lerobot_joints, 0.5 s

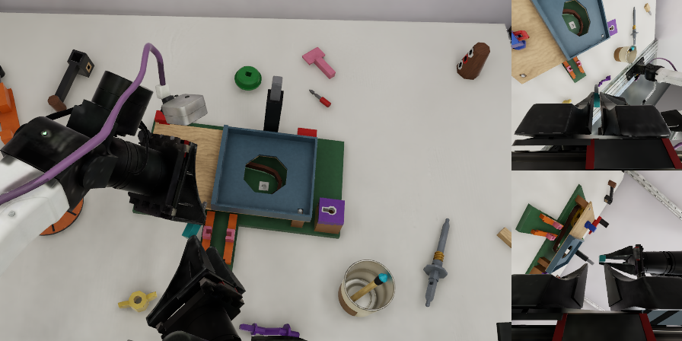R joints 83 94 58 -2 50 -86, 201 66 179, 82 40 -41, 13 57 81, 35. L joints -27 86 78 -52 30 -13, 255 74 192, 14 -64 -75, -42 -73 54, 12. Camera -12 22 863, 44 -4 -90, -1 -100 4
{"right_j1.pos": 83.1, "right_j2.pos": 94.4, "right_j3.pos": 58.0, "right_j4.pos": -2.3, "right_j5.pos": 50.3, "right_j6.pos": -86.3, "right_grip.pos": 39, "left_j1.pos": -26.9, "left_j2.pos": 86.5, "left_j3.pos": 77.8, "left_j4.pos": -52.2, "left_j5.pos": 30.5, "left_j6.pos": -12.6, "left_grip.pos": 13}

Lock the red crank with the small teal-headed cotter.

{"right_j1.pos": 80.6, "right_j2.pos": 96.5, "right_j3.pos": 59.8, "right_j4.pos": 2.0, "right_j5.pos": 47.5, "right_j6.pos": -89.2, "right_grip.pos": 41, "left_j1.pos": -26.9, "left_j2.pos": 86.6, "left_j3.pos": 77.9, "left_j4.pos": -52.2, "left_j5.pos": 30.5, "left_j6.pos": -12.7, "left_grip.pos": 0}
